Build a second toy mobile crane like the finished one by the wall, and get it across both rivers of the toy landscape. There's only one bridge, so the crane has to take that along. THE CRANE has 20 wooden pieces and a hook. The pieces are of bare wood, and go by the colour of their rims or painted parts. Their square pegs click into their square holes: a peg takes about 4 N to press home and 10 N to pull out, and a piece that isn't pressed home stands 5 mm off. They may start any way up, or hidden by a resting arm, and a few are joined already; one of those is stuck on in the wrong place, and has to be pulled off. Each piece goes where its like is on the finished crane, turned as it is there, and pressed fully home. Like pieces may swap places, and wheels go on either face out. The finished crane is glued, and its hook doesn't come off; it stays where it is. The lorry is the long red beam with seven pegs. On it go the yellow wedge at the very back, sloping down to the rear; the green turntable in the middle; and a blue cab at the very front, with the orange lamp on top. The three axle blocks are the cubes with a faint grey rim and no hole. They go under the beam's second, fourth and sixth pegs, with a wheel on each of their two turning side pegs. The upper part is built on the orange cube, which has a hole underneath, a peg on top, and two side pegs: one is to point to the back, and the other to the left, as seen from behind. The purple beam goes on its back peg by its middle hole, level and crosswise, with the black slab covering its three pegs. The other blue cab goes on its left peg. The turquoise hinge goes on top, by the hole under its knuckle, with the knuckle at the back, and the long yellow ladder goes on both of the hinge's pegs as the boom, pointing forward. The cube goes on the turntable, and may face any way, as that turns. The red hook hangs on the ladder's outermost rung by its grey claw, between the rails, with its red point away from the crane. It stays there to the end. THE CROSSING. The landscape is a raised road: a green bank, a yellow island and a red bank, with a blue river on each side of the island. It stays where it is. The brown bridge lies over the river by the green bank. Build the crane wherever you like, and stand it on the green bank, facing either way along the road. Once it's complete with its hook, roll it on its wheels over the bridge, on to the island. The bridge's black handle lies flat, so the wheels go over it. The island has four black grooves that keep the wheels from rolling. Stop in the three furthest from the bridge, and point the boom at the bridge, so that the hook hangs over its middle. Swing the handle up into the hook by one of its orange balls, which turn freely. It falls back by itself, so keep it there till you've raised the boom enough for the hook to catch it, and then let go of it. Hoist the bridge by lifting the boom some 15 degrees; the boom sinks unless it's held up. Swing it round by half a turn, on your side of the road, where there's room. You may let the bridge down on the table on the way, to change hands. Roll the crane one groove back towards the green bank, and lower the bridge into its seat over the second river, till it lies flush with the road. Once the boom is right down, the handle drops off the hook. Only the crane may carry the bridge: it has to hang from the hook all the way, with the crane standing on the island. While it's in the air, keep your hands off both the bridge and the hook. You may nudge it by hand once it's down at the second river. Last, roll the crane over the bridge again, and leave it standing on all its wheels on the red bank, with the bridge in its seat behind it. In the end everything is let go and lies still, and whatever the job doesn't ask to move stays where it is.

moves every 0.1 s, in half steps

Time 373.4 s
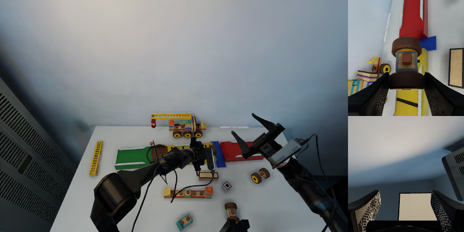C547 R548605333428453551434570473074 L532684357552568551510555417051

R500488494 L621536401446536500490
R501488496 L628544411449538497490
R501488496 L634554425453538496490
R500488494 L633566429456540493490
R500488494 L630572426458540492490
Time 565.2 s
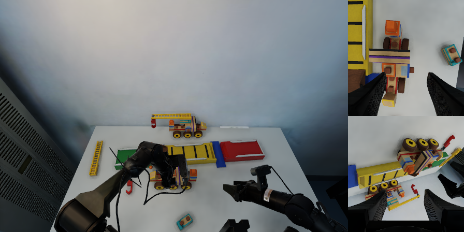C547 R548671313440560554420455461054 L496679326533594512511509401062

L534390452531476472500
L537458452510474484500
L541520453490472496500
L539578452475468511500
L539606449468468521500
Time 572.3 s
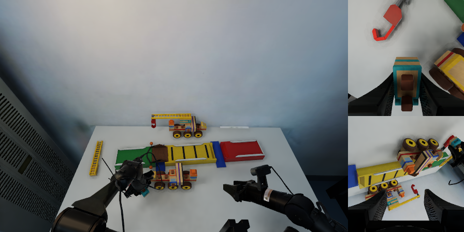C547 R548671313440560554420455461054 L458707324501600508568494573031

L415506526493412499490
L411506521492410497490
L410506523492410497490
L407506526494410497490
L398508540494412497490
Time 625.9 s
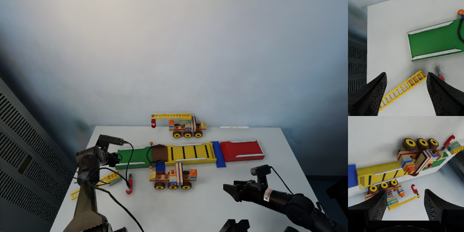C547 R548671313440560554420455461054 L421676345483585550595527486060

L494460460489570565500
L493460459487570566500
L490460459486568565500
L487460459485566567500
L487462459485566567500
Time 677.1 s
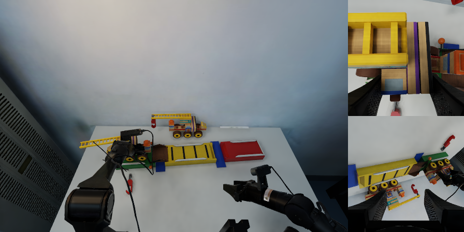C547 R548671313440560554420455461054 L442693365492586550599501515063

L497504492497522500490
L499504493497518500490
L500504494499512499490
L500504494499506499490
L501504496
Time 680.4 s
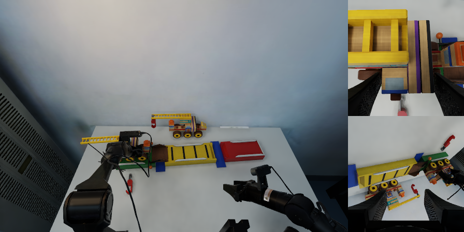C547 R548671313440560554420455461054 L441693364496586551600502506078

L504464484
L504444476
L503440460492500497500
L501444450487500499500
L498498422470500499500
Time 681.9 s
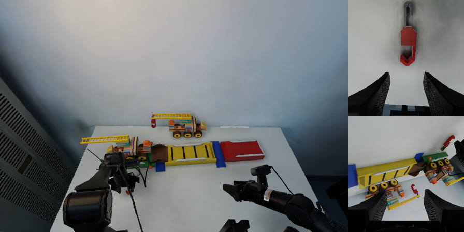C547 R548671313440560554420455461054 L440710323501599489600500508051

L501504484490500499500
L501502484490500499500
L501502484490500499500
L501502484490500499500
L500502486492500500500
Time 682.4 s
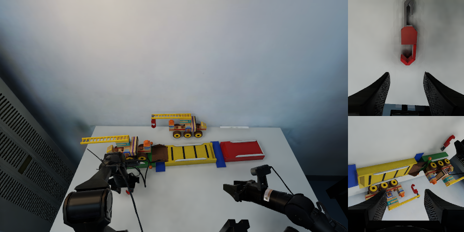C547 R548671313440560554420455461054 L440710323501599488600500507051

L500502486492500500500
L501502487492500500500
L501502487493500499500
L501502487493502499500
L501502487492502500500
L501502487492500500500
L501502487493500499500
L501502487493500499500
L501502487493500499500
L501502487492500500500
L501502487492500500500
L501502487492500500500
L501502487493500499500
L501502487493500499500
L501502487493500499500
L501502490493500499500
L501502490493500499500
L501502490494500500500
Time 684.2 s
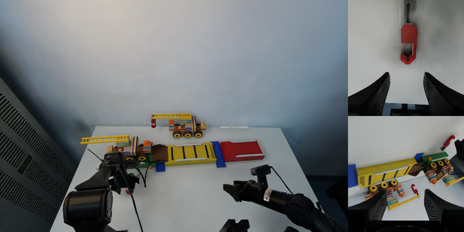C547 R548671313440560554420455461054 L440710322501599487600500507051

L500500492
L500500492
L501508496
L503514500
L501524507
L501530513
L501530516
L501520513
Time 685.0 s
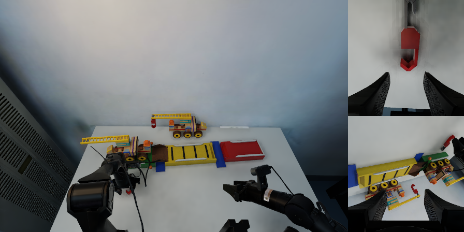C547 R548671313440560554420455461054 L440715323501599484600500507051

L503518508
L503518506
L503520506
L503520503
L504516501
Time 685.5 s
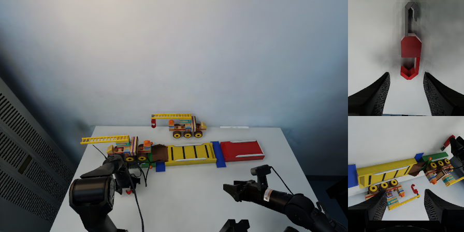C547 R548671313440560554420455461054 L440718325501599485600501507051

L504514501
L504516501
L503512500
L504508499
L506506497
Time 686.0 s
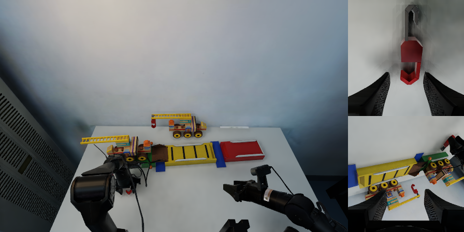C547 R548671313440560554420455461054 L440720325500599485600501507051

L504506496
L504504496499498499460
L504504496499498499460
L504504499499498499464
L504504499499498499474
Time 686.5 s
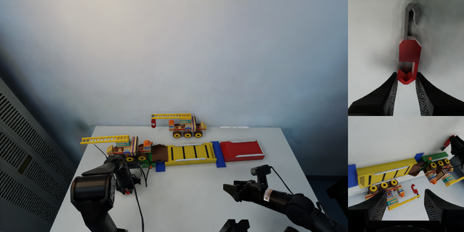C547 R548671313440560554420455461054 L440720325500599485600501507027

L504504499499498499474
L506504497499498499474
L504504499
L504504499
L504504499
L503504497
L504504499
L504504499
L503504497
L503504497
L503504497
L503504497
L503504497
L503504497
L503504497
L503496497
L503490494
L503470486
L501450479
L501416482516502501490
L501396487533502504490
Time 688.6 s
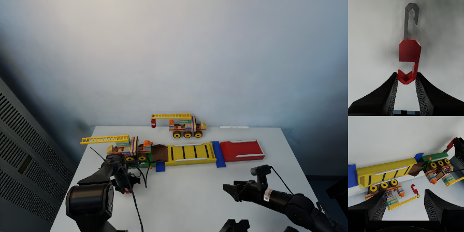C547 R548671313440560554420455461054 L440714324501599487600500508027

L501380493552504507490
L501372493562504508490
L490380499565500511490
L479390504564496515490
L441416534555488524490
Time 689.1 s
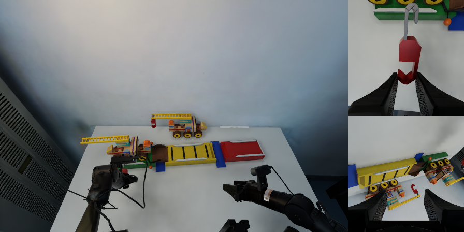C547 R548671313440560554420455461054 L440689324495595532600502509027

L407432568551480531490
L381438588547476535490
L372434595547474538490
L367426596547478538490
L367416596548482539490
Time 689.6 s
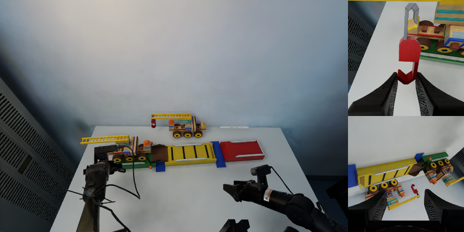C547 R548671313440560554420455461054 L420682338471581552595516527027

L369408592551488539490
L370402591552492541490
L376402585552500541490
L381400582551506539490
L401406565545508537490
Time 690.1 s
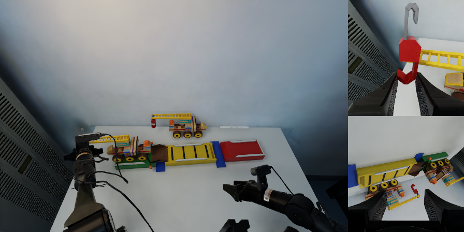C547 R548671313440560554420455461054 L394670355451552570587527540026

L434426547534516525490
L442432544533522521490
L449444543534530517490
L449448540535536515490
L462458527534540508490
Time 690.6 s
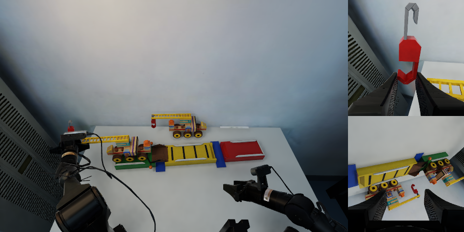C547 R548671313440560554420455461054 L378663364459527587590528534026

L475468514533546504490
L489486497527546496490
L499502487523546489490
L499544487510534479490
L496580493500522475490
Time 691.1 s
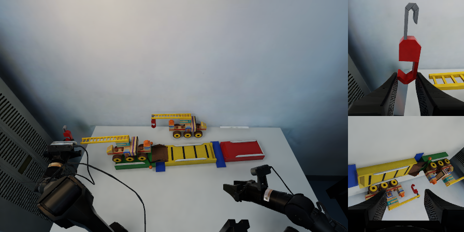C547 R548671313440560554420455461054 L375670363486517598599513512026

L496604496491510472490
L497614497487504470490
L510582501490502479490
L523550506493502487490
L525514508
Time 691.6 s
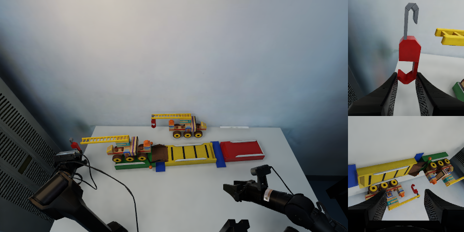C547 R548671313440560554420455461054 L377690363493527596599494509026

L521496513
L511490508501502507490
L503488506501500507490
L497486503501500507490
L497486503501500507490
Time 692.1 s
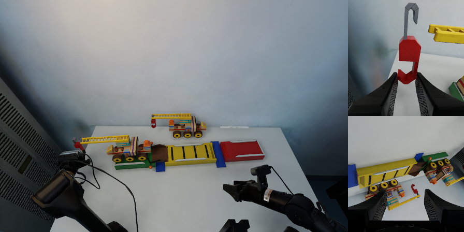C547 R548671313440560554420455461054 L379691364494527596599493509026

L497486503501500507490
L499486501501500507490
L499486501501500507490
L499486501501502507490
L497484503501502507490
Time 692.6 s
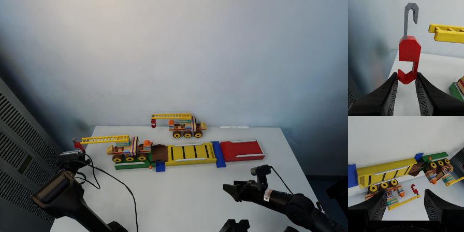C547 R548671313440560554420455461054 L379691364493527596599493509026

L497484503501502507490
L497484503501502507490
L497484503501502507490
L497484503501502507490
L497484503501502507490
L497484503501502507490
L497484503501502507490
L497486503501502507490
L497486503501502507490
L499488501
L499490501
L499490501
L499492501
L499492501
L499492501
L499492501
L503492503
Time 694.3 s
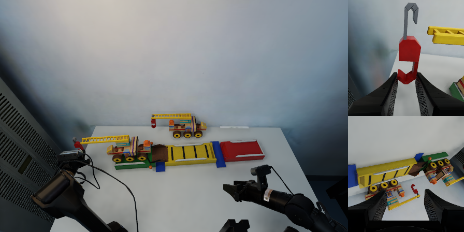C547 R548671313440560554420455461054 L379690364493526596599494508026

L508494503
L518498504
L524502504499498501490
L518504501
L516506499
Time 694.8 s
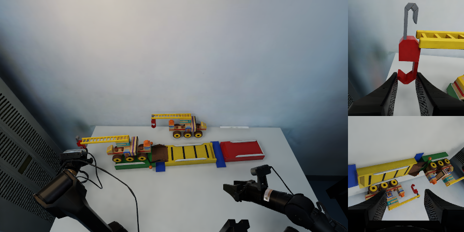C547 R548671313440560554420455461054 L383689365494526596600497507026

L514506497
L513508499
L516508499
L516508499
L513508499
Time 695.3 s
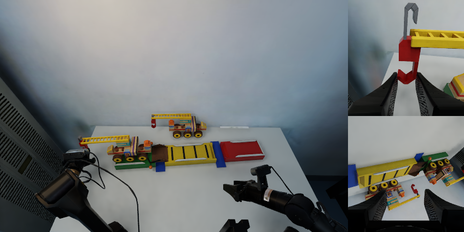C547 R548671313440560554420455461054 L385689365493526596600497508026

L513506499
L510506499
L508506497
L504506499
L503506497
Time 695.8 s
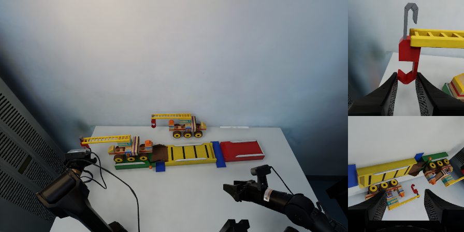C547 R548671313440560554420455461054 L387689365493526596600497508026

L503506497
L503506497
L503506497
L503506497
L503506497
L501504499
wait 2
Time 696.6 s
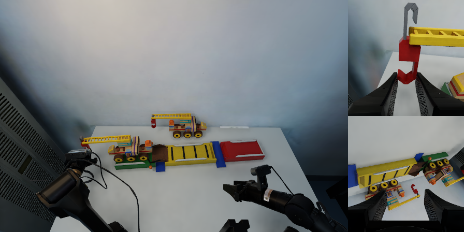C547 R548671313440560554420455461054 L387690365493526596600496509026

hold
L500504497
L500506494
L503508492500496500490
L503508492
L506504494
L508500500
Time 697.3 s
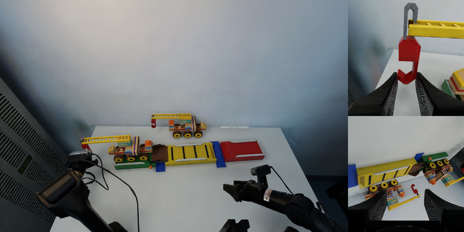C547 R548671313440560554420455461054 L388692364491527596599497511026

L510498501
L510498501
L507496501
L507496501
L504498501
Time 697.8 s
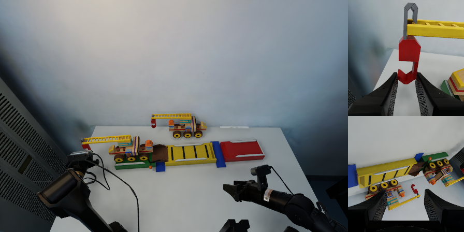C547 R548671313440560554420455461054 L389692364490527596599496511026

L504498501
L504496501
L504496501
L504498501
L504498501
L504496501
L504498501
L504498501
L504498501
L504496501
L504496501
L504498501
L504498501
L504496501
L504496501
L504498501
L504498501
L504498501
L504496501
L504496501
L504498501
L504498501
L503496503
L501494504
L500494506
L499492507
L497492508
L499492510
L497492508
L496494507
L496494507
L497494506
L497494506
L497496506
L497496506
L497494506
L497496506
L497496506
L497494506
L497494506
L497496506
L497496506
L497494506
L496494504
L497496506
L497496506
L496496504
L496494504
L496496504
L497496506
L497494506
L497496506
L496496504
L493494504
L490494504
L486494506
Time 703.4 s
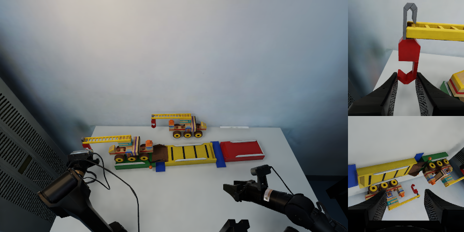C547 R548671313440560554420455461054 L389691365491526596599497511026

L482494504500500503490
L486498506
L487500507
L487502507
L489502509
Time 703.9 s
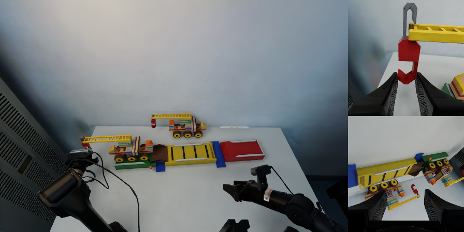C547 R548671313440560554420455461054 L388690365491526596599498510026

L490504507
L492504506
L493506504
L492506503
L492504503
L492504503
L492504503
L492504503
L492504503
L492504503
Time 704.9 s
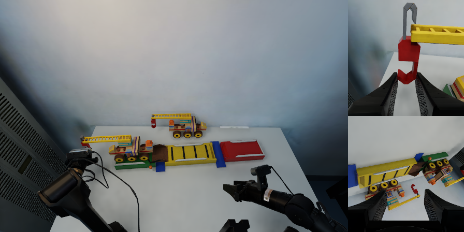C547 R548671313440560554420455461054 L387690366491526596599498510026

L496504501
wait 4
L501502499
hold
L504502499
L506502497
L507502499
L506502497
L506504497
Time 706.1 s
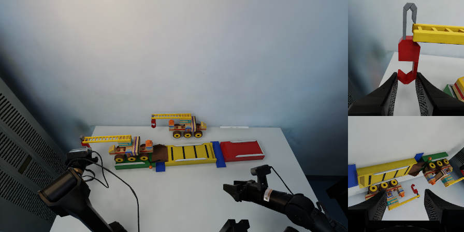C547 R548671313440560554420455461054 L387690366490526596599498511026

L506504497
L506504497
L506504497
L506504497
L506504497
L506502497
L503502497
hold
L503498500
L506498500
